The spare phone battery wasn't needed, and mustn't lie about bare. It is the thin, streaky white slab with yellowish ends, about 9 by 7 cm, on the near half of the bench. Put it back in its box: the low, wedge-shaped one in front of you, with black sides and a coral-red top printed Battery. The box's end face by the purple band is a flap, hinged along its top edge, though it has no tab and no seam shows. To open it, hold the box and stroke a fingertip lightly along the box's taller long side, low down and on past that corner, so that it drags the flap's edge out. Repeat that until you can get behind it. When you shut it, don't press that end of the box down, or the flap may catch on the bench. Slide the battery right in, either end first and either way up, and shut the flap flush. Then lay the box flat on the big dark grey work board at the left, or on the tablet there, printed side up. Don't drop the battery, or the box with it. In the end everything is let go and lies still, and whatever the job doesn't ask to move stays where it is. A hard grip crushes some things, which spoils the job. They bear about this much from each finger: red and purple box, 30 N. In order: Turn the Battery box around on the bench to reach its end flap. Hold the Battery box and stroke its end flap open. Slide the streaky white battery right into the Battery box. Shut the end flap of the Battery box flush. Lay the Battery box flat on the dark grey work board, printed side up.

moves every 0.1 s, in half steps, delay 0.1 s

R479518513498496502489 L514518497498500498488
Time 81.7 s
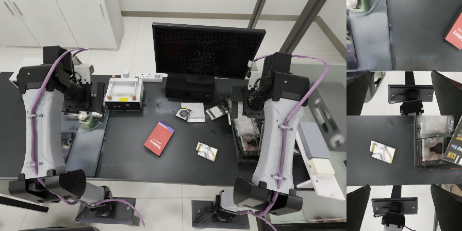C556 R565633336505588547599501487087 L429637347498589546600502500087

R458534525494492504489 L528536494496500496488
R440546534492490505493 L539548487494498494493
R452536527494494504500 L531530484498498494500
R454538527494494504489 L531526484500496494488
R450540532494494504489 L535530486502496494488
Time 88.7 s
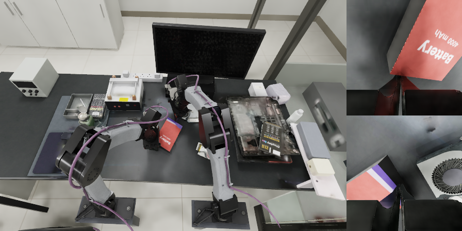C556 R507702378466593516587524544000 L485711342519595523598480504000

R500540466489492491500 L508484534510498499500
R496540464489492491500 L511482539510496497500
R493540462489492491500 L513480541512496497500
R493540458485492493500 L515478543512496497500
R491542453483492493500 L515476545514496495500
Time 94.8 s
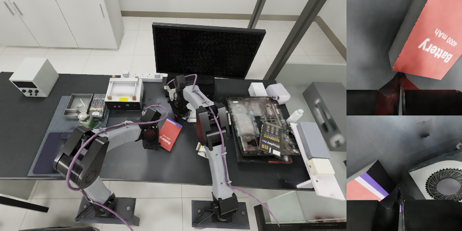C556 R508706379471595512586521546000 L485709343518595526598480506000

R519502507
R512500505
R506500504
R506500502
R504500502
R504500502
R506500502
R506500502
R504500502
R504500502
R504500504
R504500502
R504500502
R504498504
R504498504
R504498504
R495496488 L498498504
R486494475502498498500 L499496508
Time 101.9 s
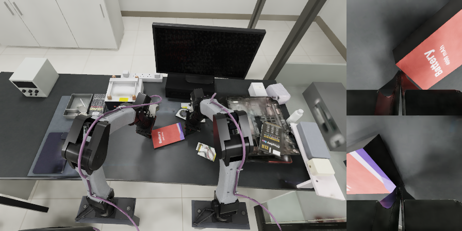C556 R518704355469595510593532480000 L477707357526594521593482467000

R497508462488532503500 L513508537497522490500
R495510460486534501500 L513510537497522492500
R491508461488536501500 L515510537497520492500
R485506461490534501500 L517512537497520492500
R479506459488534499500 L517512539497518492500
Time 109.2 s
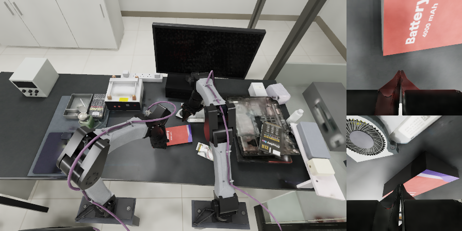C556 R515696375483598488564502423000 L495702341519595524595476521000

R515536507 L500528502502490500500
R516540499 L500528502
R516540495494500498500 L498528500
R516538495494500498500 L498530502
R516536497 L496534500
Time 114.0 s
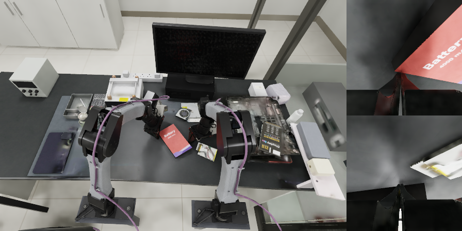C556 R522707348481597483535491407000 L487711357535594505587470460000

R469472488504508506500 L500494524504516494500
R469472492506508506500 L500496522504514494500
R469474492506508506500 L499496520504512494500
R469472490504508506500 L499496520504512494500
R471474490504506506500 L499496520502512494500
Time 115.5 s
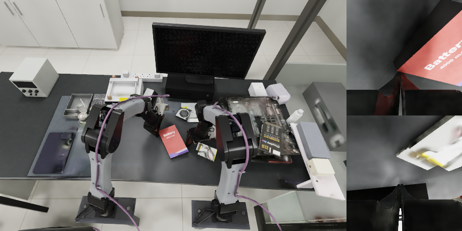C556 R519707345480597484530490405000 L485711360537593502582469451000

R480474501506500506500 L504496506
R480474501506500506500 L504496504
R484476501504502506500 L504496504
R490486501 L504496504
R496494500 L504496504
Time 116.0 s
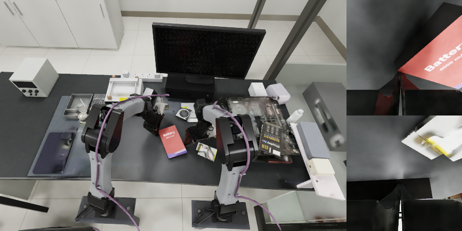C556 R517704345479597487530494405000 L485711360537593503581469451000

L504496504
L504496504
L504496504
L504496502
L504496502
L504496500
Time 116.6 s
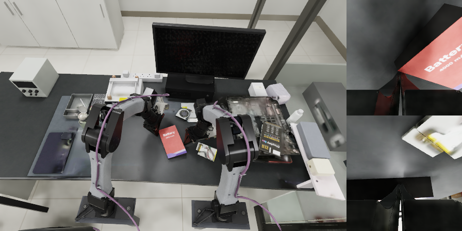C556 R516704345478597487529494405000 L486710361537593503581469451000

L504496500
L504498500
L504496500
L504498498
R514498497502500500514 L500478496
R528496492502500500509 L496458494
R535496486500500500518 L503446490
R539498481500498500510 L515440489504502496500
R534502472500498500523 L537440481504502494500
R527502462498496500517 L554442476505500492500
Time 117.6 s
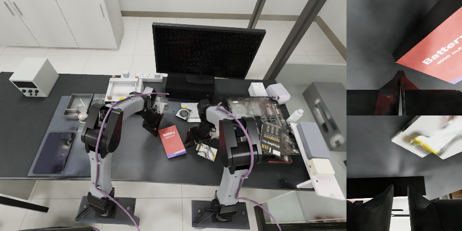C556 R519702343477597488528494404023 L485708359536593499582468452000

R523502460498496502527 L574446467505500490500
R522502464500496502517 L575450459501498492500
R518504475500498502510 L554458468501496492500
R517504479500498500517 L544464471500494494500
R517504481500498500517 L540466473500494494500
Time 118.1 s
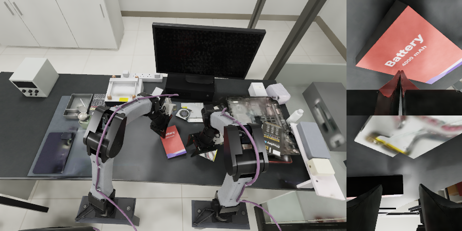C556 R522702335476596486529493405056 L495704354538593499580467450000

R517504481500498500510 L542466471500496494500
R515504485 L540466473502498494500
R515506485500498500517 L533466478504496494500
R515506485500498500517 L529468480504496494500
R515506485500498500510 L525470478504496494500
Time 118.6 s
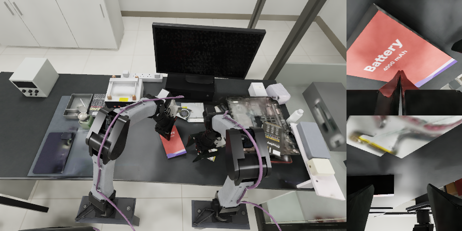C556 R523702331476596486530493405086 L502703351539592498580465451000

R513504487 L522474476
R513504489 L518478475
R513506489 L516480473
R513506491 L512480475
R512506495 L509478479
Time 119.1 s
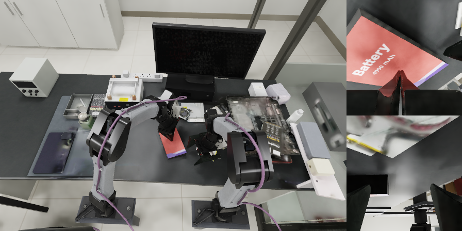C556 R524702329476596486530494405086 L505703349540592498580464451000

R510506497 L505478482
R510506497 L503478484
R510506497 L503478484
R510504499 L503478484
R510504499 L503478484
R508504499 L503480488
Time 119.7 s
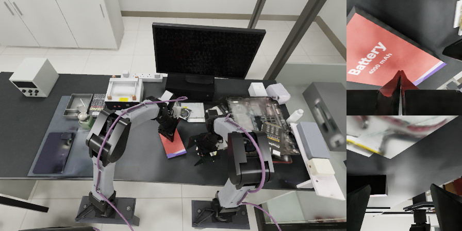C556 R524702329475596486530494405086 L505702349540592499580464451000

R508504499 L501488492
R508504499 L500498494
R506504498 L500504496
R504504498
R504504498
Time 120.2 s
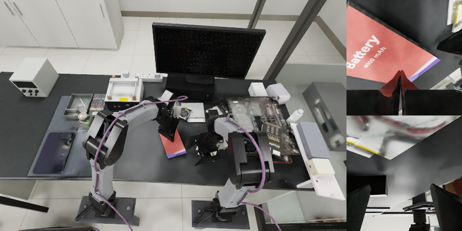C556 R525702329475596486530494405086 L506700347541591500580464452000

R504504500
R504504500
R504504498
R504504500
R504504500
R504504500
R504504500
R504504500
R504504498
R502504498
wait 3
R500504498496500500500 L500512498496502502500
R500508498 L500522496494502502500
R498510498494502502500 L498530496492502505500
R498512496492502503500 L496538494490502507500
R496514494492502505500 L493542492491502509500
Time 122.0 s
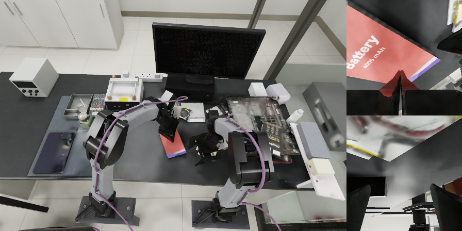C556 R525702329475596486530494405086 L506701347541591499580464452000

R494512496492500505500 L491540493493502509500
R494512494492500505500 L489536493493502509500
R494512494492500505500 L485538493493502511500
R494508496494500504500 L486536495495502510500
R494510496494500504500 L485536493495502510500
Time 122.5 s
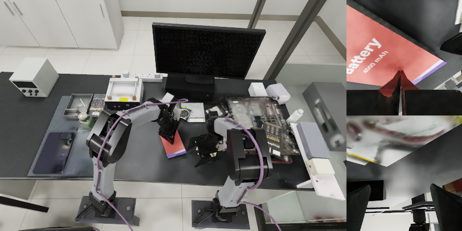C556 R525704328474595483530491405086 L505704346538592496581465453000

R494510496494502504500 L485536493495502510500
R496510496494502502500 L485536493495502508500
R496510494492502503500 L483540491493502511500
R494512494492502503500 L481544489491502513500
R494510494492502505500 L479546489491502513500
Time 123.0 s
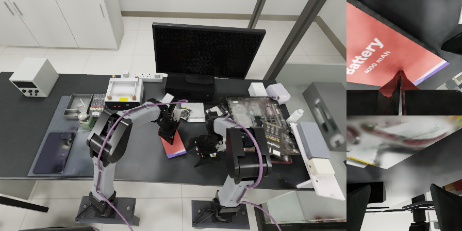C556 R524705328473595482530490405086 L505705346537593496581465453000

R494508496494502502500 L481546489491502513500
R496506498494502502500 L481546491491502513500
R496506498 L481546489491502513500
R496506498 L481546489491502513500
R496504500 L481546489491502513500
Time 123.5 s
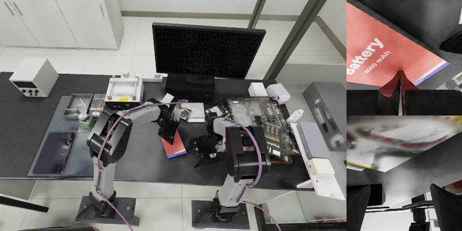C556 R524706328472594480530489405086 L505705346537593496581465453000

R496504500 L481546489491502513500
R496504500 L481546489491502513500
R496504500 L481544489491502513500
R496504500 L481546489491502513500
L481546489491502513500
L481546489491502513500
R498498504 L481544489491502513500
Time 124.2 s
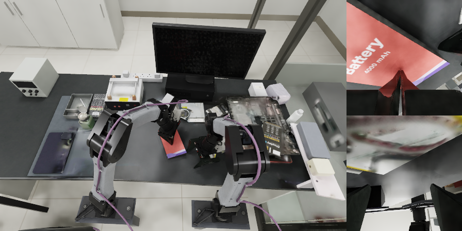C556 R524706327472594479530488405086 L505705346537593496581465453000

R498498504 L481546489491502513500
R500498504 L481546489491502513500
R500498504 L481544489491502513500
R500498504 L481544489491502513500
R500498504 L481546489491502513500
R500498504 L481544489491502513500
R500498504 L481544489491502513500
R500498504 L481544489491502513500
R500498504 L481544489491502513500
R500498504 L481544489491502513500
R500498504 L481546489491502513500
R500498504 L481546489491502513500
R500498504 L481544489491502513500
R500496496498500500500 L481544489491502513500
R499494486494500500500 L481544489491502513500
R497492480490500503500 L481546489491502513500
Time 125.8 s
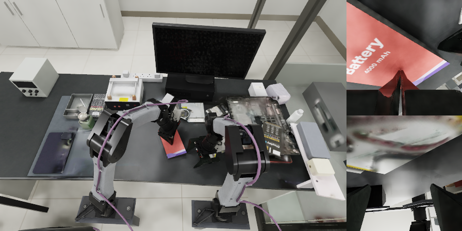C556 R524706328471593479530488405086 L505705346537593496581465453000

R494490478488500505500 L481546489491502513500
R493490480490500507500 L481544489491502513500
R491490483490500507500 L481544489491502513500
R491490481490500507500 L481544489491502513500
R489488479488500507500 L481546489491502513500
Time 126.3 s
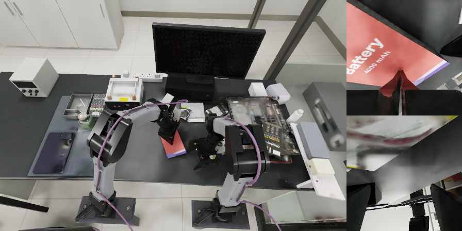C556 R523705325470592474529483406086 L505705346537593496581465453000

R488488475489500509500 L481546489491502513500
R488488473489500509500 L481544489491502513500
R486488471487498509500 L481546489491502513500
R486486469487498509500 L481544489491502513500
R492492474490498505500 L481544489491502513500
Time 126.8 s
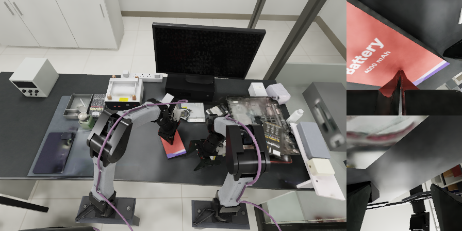C556 R524703323469590470527478406086 L505705346537593496581465453000

R496496476492496503500 L481544491491502513500
R505504484498494496500 L481544491493502513500
R513512491501492490500 L481544491493502513500
R510514499509492491500 L481546491491502513500
R505516508516494493500 L481546491491502513500
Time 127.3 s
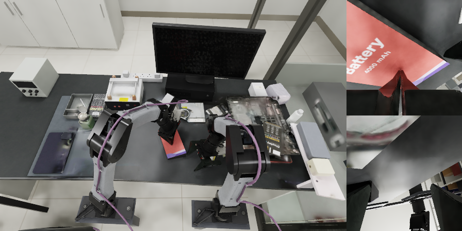C556 R524704324470591472527479406086 L505705346537593496581465453000

R498512504516496497500 L481544491493502513500
R496508494512496497500 L481544491493502513500
R493506492510496499500 L481544491491502513500
R491506493510496499500 L481546491491502513500
R491506493510498499500 L481544491493502513500
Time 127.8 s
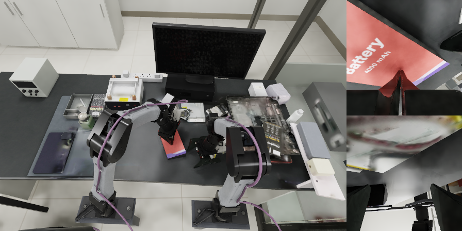C556 R524706328471594481527489404086 L505705346537593496581465453000

R491504491508498499500 L481544491493502513500
R493502484 L481544491491502513500
R495502480 L481546491491502513500
R494502478 L481546491493502513500
R495502480 L481544491493502513500
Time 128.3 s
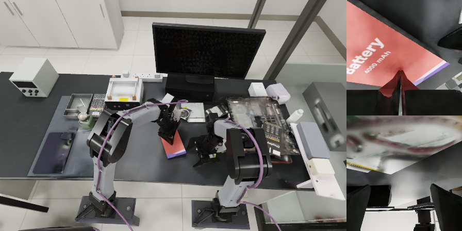C556 R524706330470595486526494404086 L505705346537593496581465453000

R495502480 L481546491491502513500
R495502480 L481546489491502513500
R495502480 L481544491493502513500
R495502480 L481546491491502513500
R497500484 L481546491491502513500
R499500490 L481544491493502513500
R502500494 L481544491493502513500
R502500496 L481546491491502513500
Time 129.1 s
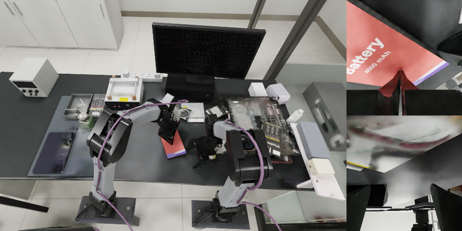C556 R523706328471595486527494404086 L505705346537593496581465453000

R502500496 L481546491491502513500
L481544491493502513500
R503502490496498498500 L481544491493502513500
R505502482492498497500 L481544491491502513500
R506502478488498497500 L481544491491502513500
R506502474486498495500 L481544491493502513500
R504504476488498497500 L481544491493502513500
R503504480488500499500 L481546491491502513500
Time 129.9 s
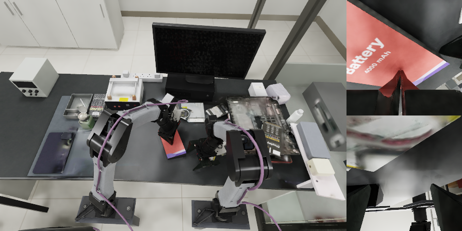C556 R523706325471594481527489404086 L505705346537593496581465453000

R497506480486500503500 L481546491491502513500
R491506479484500507500 L481544491493502513500
R489506479485500509500 L481544491493502513500
R484504475483500511500 L481546491491502513500
R484500473481500511500 L481546491491502513500
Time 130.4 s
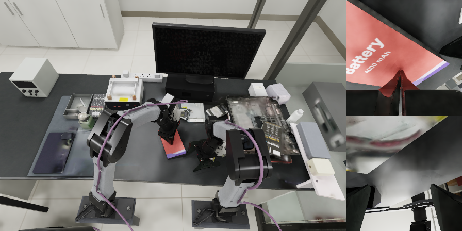C556 R523706324471593478526486405086 L505705346537593496581465453000

R482498469481500513500 L481544491493502513500
R482494469481500513500 L483544491493502513500
R482494469481500513500 L483544491493500513500
R484492469481498513500 L483546491493500513500
R484492473485498513500 L483546491493500513500
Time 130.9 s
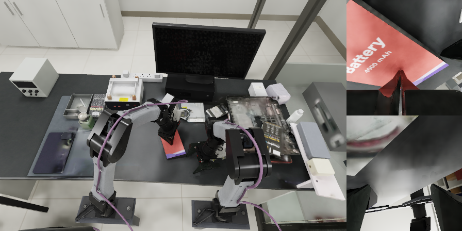C556 R523706321471592473525480405086 L504705346537593495581465453000

R497492482494496504500 L483544491493500513500
R509492491504492496500 L483544493493500513500
R512492501510492493500 L483546491493502513500
R515496513515492491500 L483544493493500511500
R507504518514494495500 L483544493493500511500
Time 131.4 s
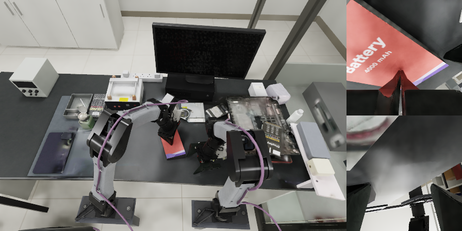C556 R524704320472592474525481405086 L504705346537593495581465453000

R501510520512496497500 L483546491493502513500
R497508516510496501500 L483544491493502513500
R498506506506496500500 L483544491493500511500
R498506504504498502500 L483544493493500511500
R496508506504498502500 L483544491493500513500
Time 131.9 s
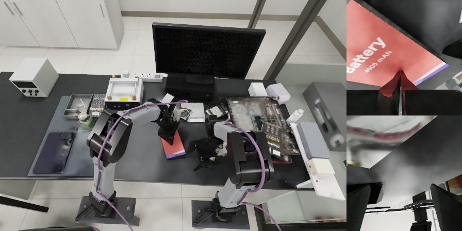C556 R524705324472594481526489404086 L504705346537593495581465453000

R495508508506498504500 L483544491493502513500
R495508508 L483544491493502511500
R494506504502498504500 L483546493493500511500
R494506500 L483544493493500513500
R496506496 L483546491493502513500
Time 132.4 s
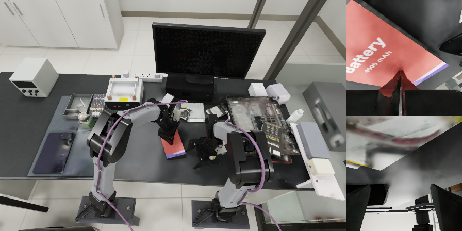C556 R523706327472595487526494404086 L504705346537593495581465453000

R495504492 L483544491493502511500
R497504492 L483544493493500511500
R498504494 L483546491493500513500
R498504494 L483546491493500513500
R498504494 L483546491493502513500
R498504494 L483544491493500511500
R498504494 L483544493493500513500
R498506494 L483544491493500513500
R498506494 L483544493493502511500
R500506494 L483544493493502513500
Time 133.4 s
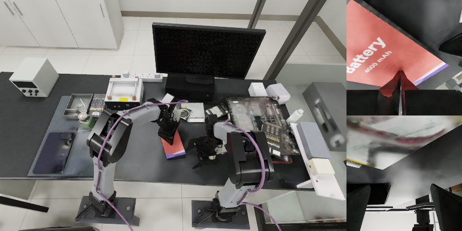C556 R523706327471595487526495404086 L504705346537593495581465453000

R500506494 L483544491493500513500
R500506494 L483544493493500511500
R500506494 L483546493493500511500
R500506496 L483546491493502513500
R500506496 L483546491493500513500
R500504496 L483544493493500511500
R500502496 L483544491493500513500
R500502498 L483544491493502513500
L483544493493502511500
L483544493493500511500
L483544493493500513500
L483546491493502513500
L483544493493502511500
L483544493493500511500
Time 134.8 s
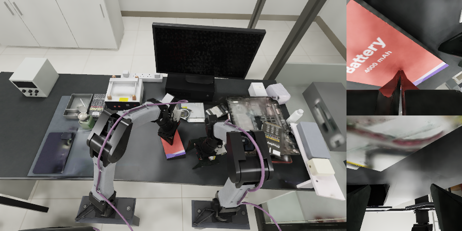C556 R523706327471595486527494404086 L504705346537593495581465453000

L483544491493500513500
L483544491493502513500
L483544493493500511500
R499500492496500498500 L483544493493500511500
R501500484492500499500 L483544491493502513500
R503502480488500499500 L483544491493502513500
R504502476486502497500 L483544493493500511500
R502500476486502499500 L483544493493500511500
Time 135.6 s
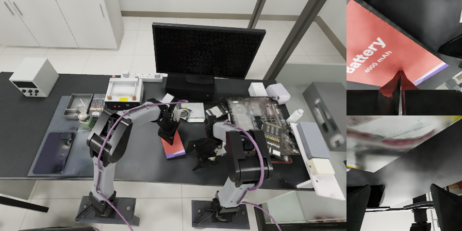C556 R523707324471594481527489404086 L504705346537593495581465453000

R501500480488502501500 L483544491493500513500
R495500482488502503500 L483546491493502513500
R491500485488504507500 L483546491493502511500
R487498481485504509500 L483544493493500511500
R482498477483504513500 L483546491493500513500
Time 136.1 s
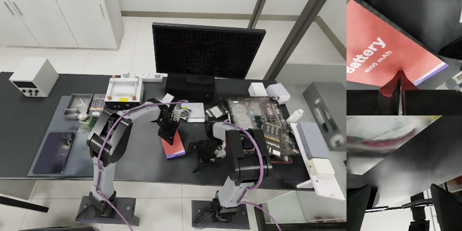C556 R523706323471593478527485405086 L504705346537593495581465453000

R482496473481504513500 L483546491493502513500
R482496469481502511500 L483544491493502513500
R482494465479502511500 L483544493493500511500
R481492461479502511500 L483544493493500511500
R483492461481500509500 L483546493493500511500
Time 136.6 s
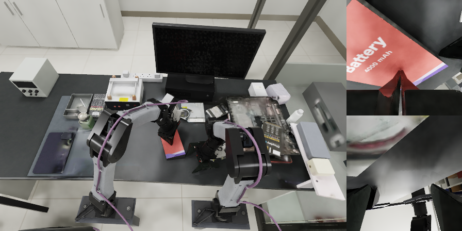C556 R522706322468591474525481405086 L504705345537593495581465453000

R483490463483500509500 L485546493493502511500
R498490474492496501500 L483546493493502513500
R513490487503494490500 L485544493493500513500
R518494505513494487500 L485546493493500511500
R521494515521496485500 L485546493493502511500
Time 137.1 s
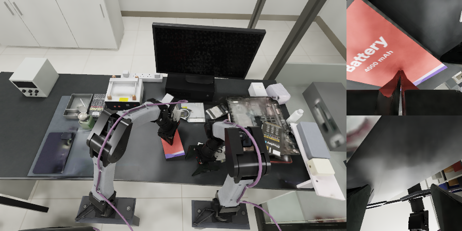C556 R522705318467589468526476406086 L504705345537593495581465453000

R514498523521498489500 L485546493493502513500
R506502526520502493500 L485546493493500513500
R502504524516504495500 L486544495493500511500
R503500514510504497500 L485546493493500513500
R501498514510506497500 L485546493493502513500
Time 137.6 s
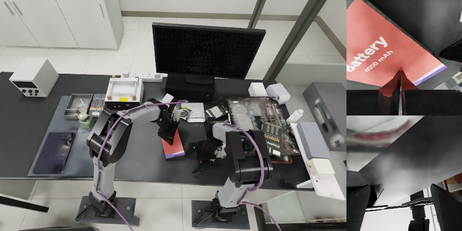C556 R522706322470593478527486405086 L504705345537593495581465453000

R499498516510506497500 L485544493493500511500
R499498518512506497500 L486544495493500511500
R499498518512506499500 L485546493493502513500
R499496516510506499500 L485546493493502513500
R501494510508506497500 L485544493493502511500
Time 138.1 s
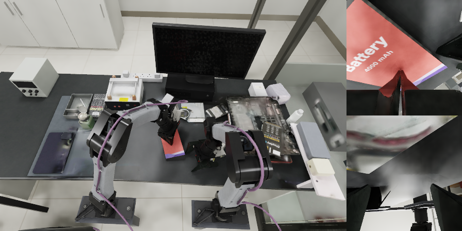C556 R521707324470594483526491404086 L504705345537593495581465453000

R502494506506506498500 L486544495493500511500
R502494504504506498500 L485546493493500513500
R502494506504506498500 L485546493493502513500
R502492506504506498500 L485546493493500511500
R502492504504504498500 L485546493493500511500
R502492506504504498500 L485544493493502513500
R502494506504504498500 L485546493493502513500
R502492506504504498500 L486544495493500511500
R502492506504504498500 L486546495493500511500
R502492506504504498500 L485546493493502513500
R502494506504504498500 L485544493493502513500
R502494506504504498500 L486544495493500511500
R502494506504504498500 L486544495493500511500
R502494506504504498500 L485546493493502513500
R502492506504504498500 L485546493493502513500
R502492506504504498500 L485546493493500511500
R502494506504504498500 L486544495493500511500
R502494506504504498500 L485546493493502513500
R502492504504504498500 L485544493493502513500
R502492504504504498500 L485544493493500511500
R502492506504504498500 L486544495493500511500
R502494506504504498500 L485546493493502513500
R502494506504504498500 L485546493493500513500
R502492506504504498500 L485544493493502511500
R504492506504504498500 L485544493493502511500
R502492506504504498500 L485546493493500513500
R502494506504504498500 L485546493493500513500
R502494506504504498500 L485544493493502511500
R502492506504504498500 L485544493493502511500
R502492506504504498500 L485546493493502513500
R502492506504504498500 L485546493493500513500
R502494506504504498500 L485544493493500511500
R502494506504504498500 L485544493493502511500
R504494504 L485544493493502513500
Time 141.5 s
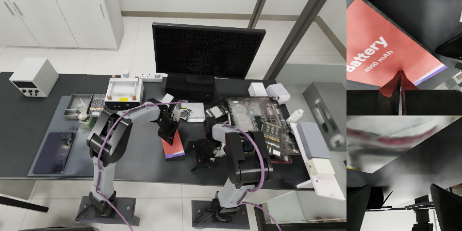C556 R521707325470594485525492404086 L504705345537593495581465453000

R504494504 L485546493493500513500
R504494504 L486546495493500511500
R504494504 L485546493493502513500
R502496504 L485544493493502513500
R502496504 L485544493493500511500
L486546495493500511500
L485546493493502513500
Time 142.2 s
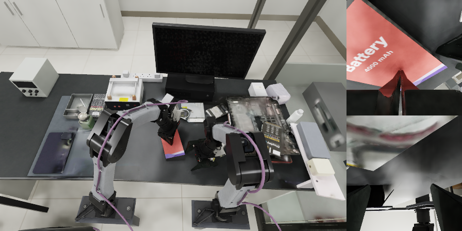C556 R521707325470594486525493403086 L504705345537593495581465453000

R505498492496502496500 L485546493493502513500
R507496483492502497500 L485544493493500511500
R506496478490502497500 L485544493493500511500
R506496476488502495500 L485546493493502513500
R504494476490502497500 L485546493493502513500
R502494478490502499500 L486544495493500511500
R497492482492502503500 L486544495493500511500
